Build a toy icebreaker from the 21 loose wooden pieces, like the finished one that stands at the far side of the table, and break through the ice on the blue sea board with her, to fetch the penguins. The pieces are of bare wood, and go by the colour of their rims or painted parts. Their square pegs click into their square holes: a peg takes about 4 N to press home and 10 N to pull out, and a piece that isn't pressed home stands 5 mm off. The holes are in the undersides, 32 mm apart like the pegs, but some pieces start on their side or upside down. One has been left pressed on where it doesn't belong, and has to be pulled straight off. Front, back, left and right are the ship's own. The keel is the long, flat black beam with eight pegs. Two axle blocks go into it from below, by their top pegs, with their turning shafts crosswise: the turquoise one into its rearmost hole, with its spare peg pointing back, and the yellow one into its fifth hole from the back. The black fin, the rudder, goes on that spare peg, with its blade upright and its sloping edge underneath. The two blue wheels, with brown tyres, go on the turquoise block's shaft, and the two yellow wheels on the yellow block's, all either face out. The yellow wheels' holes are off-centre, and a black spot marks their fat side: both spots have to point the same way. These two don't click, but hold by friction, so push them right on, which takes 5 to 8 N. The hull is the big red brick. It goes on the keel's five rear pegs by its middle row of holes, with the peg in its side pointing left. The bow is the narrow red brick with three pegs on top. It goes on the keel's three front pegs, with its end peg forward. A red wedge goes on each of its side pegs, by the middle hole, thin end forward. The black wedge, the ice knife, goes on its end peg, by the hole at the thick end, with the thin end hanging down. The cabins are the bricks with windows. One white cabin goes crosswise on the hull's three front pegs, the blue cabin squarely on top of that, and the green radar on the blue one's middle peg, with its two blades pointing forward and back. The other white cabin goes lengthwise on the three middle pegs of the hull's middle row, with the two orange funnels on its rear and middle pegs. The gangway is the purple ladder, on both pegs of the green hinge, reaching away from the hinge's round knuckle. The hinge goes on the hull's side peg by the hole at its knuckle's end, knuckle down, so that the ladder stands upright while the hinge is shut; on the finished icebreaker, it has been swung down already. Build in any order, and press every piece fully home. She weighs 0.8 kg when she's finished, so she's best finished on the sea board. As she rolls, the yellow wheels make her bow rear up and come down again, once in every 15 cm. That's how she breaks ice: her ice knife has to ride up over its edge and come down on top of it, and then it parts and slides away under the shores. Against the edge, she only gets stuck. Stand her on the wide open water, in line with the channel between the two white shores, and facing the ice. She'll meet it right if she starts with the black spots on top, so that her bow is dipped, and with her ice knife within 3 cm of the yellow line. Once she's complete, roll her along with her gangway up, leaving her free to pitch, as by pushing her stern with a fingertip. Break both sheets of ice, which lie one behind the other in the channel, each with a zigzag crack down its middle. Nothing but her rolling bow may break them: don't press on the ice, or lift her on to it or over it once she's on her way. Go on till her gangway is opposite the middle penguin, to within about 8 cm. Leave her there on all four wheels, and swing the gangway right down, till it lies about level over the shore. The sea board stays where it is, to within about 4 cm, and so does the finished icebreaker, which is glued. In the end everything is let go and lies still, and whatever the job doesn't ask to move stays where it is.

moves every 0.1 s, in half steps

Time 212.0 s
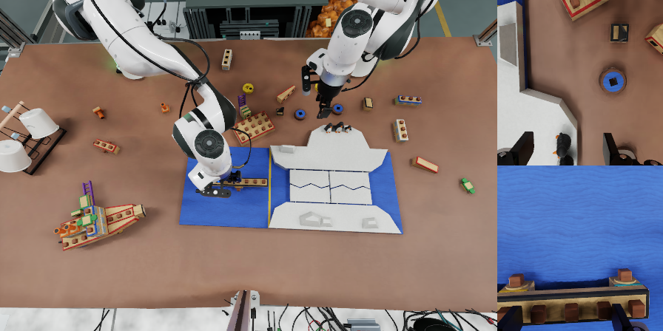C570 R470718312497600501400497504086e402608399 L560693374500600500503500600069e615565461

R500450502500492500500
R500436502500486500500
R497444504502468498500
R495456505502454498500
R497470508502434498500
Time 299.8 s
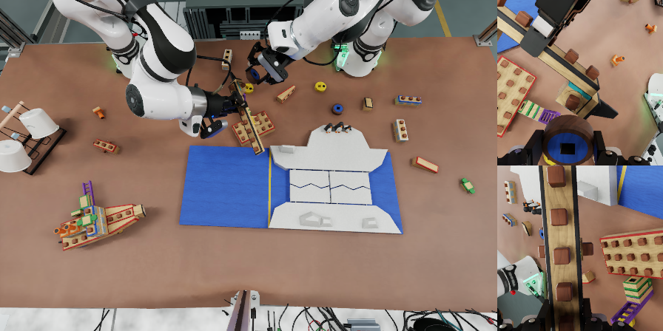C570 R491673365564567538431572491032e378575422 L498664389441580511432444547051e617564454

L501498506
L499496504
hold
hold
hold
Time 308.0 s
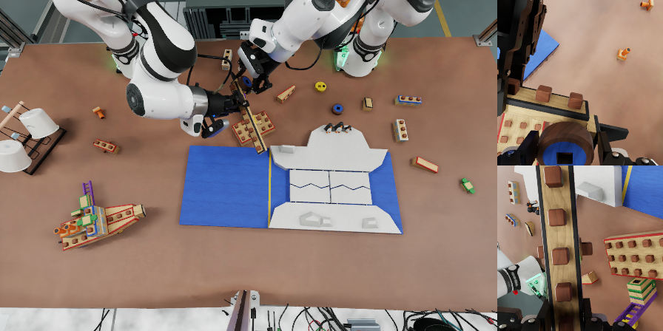C570 R492671365565566538432572490032e379575422 L490668383446584502449466579060e609566449

R490510501 L508496503
R490510501 L506496501
R492508501 L506496499
R492508501 L504494497
R492508499 L504494497
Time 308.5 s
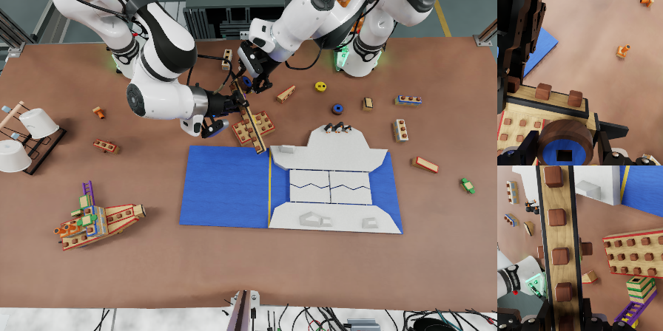C570 R492672365565566538431572492032e379575422 L490669384447585503450466580060e609566449

R492506499 L504494497
R492504497 L504496497
R495502495 L504500499
R496500497 L504502499
L502504500
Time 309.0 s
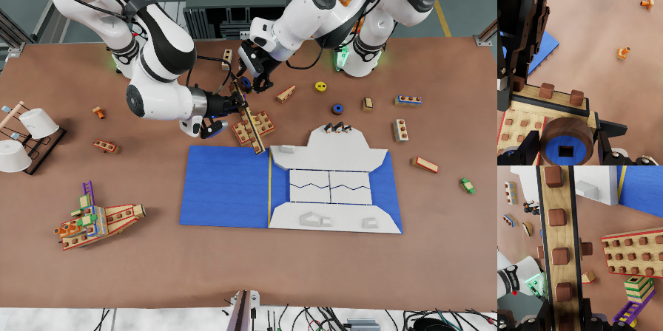C570 R491673365565566538431572492032e378575422 L490668383447585502449466579060e609566449

L502504500
hold
hold
hold
hold
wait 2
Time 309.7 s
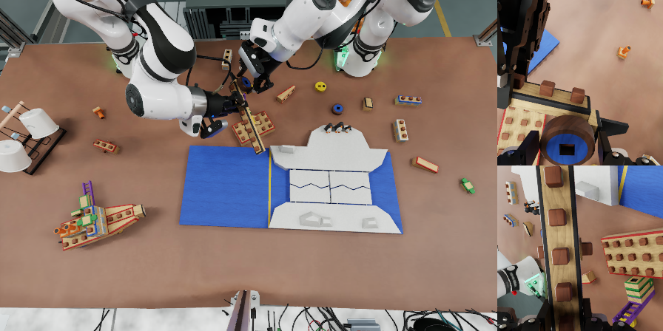C570 R491672365565566538431572491032e378575422 L490668383447585503449466579060e610566449

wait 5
R484504500 L508486499
R466510499 L518472500
R426518498 L530452500
R391524498 L542436504
R355530501 L540454517503498494514
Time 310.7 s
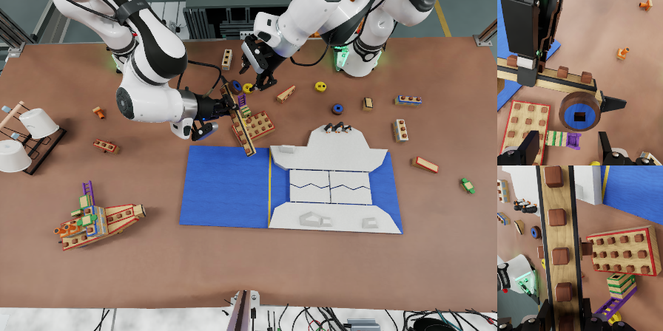C570 R483676364563568538430571490032e377574423 L493664382447585502450467580060e613565451

R332532502 L535476529503498490514
R322532505 L521526553502496484513
R322532507 L507566570503496478500
R325530509 L494600590502494472500
R329532510 L485614597502494470500
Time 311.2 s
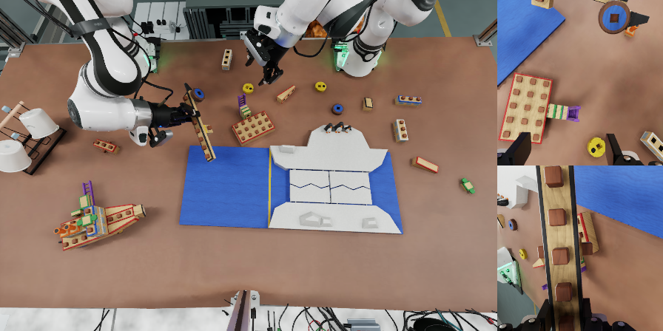C570 R446685363564567538430571490032e369570429 L499668393459591502444473578074e616565454

R331532510 L477622596500494470500
R335534508 L472628591500494470500
R358528507 L468632589498494469500
R378524506 L466634590500494470500
R415516505 L464634592500494470500
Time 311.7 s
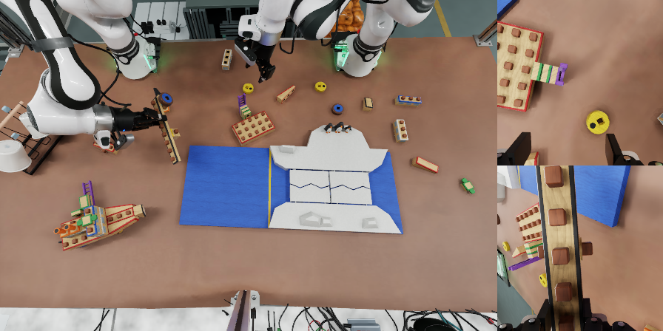C570 R416692363564567537430571491032e363569430 L500690411481598500437487577074e606566452

R443510505 L462632592500494470500
R473504505 L459620583502494472500
R491500505 L455608577503496474500
R499498504 L460586559503496480500
R501498504 L464566544502496484500
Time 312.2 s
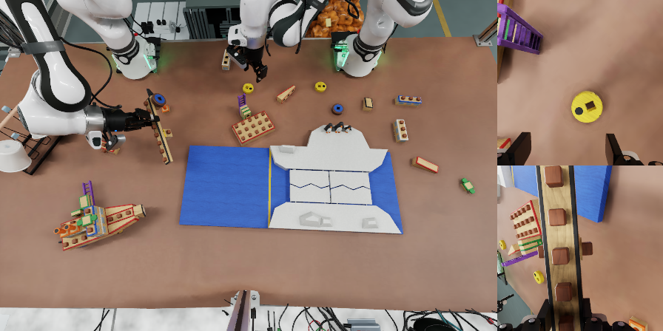C570 R411693363564567537430571491032e362569430 L498709425497600499434499575074e592571447

L468540526503498490500
L474522515503498494500
L477512507
L479508507
L481508508
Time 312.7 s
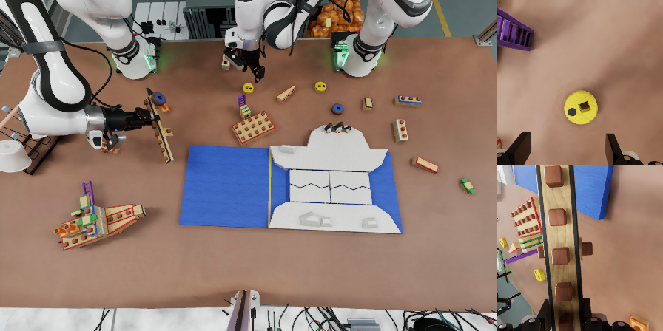C570 R411692364564567538431572491032e362569430 L497712427499600499433500575074e588573446

L483510508
R501500496 L483510508
R501500496 L485510508
R501500496 L489508507
R501500496 L496504503
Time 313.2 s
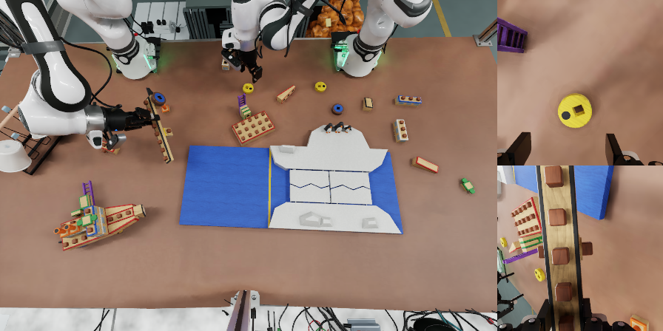C570 R411692364564567538431572491032e362569430 L494713428500600500433500574074e586574445

R501500496
R501500496 L504496499
L504496499
L504494499
L504496499
L504496499
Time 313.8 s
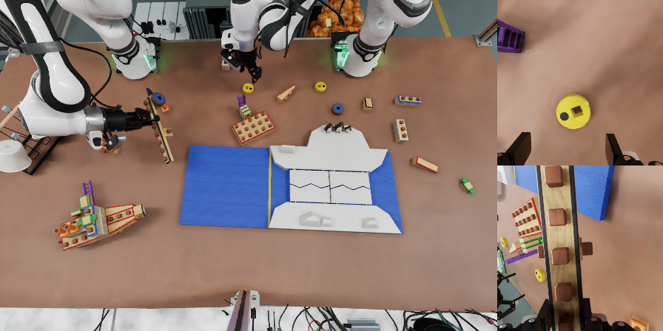C570 R411692364564567538431572491032e361569430 L494714428500600500433500574074e585574445

L504496499
L504496499
L504496499
L504496499
L502512498
L500528498
L498552498
L496570499
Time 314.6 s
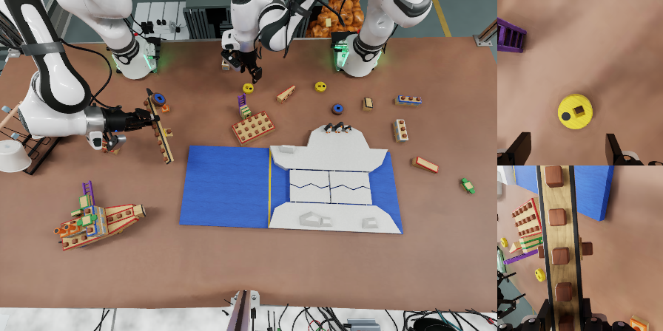C570 R411692364564566538431572491032e361570430 L494714428501600500433501575074e585574445

L492576499
L490576499
L490568497
L488558496
L486548496
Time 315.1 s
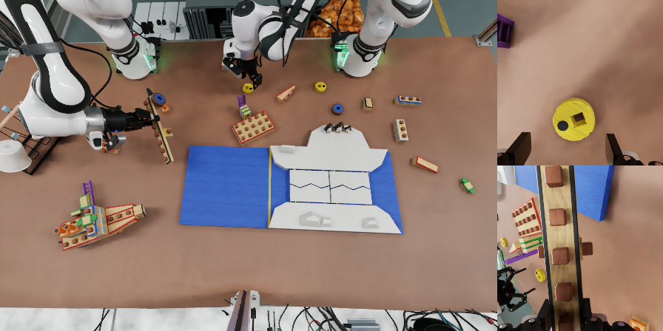C570 R411692364564566538431572491032e361570430 L495725428502600500433501575074e579578442

L486538496
L484536496
L484536496
L484538496
L484540496
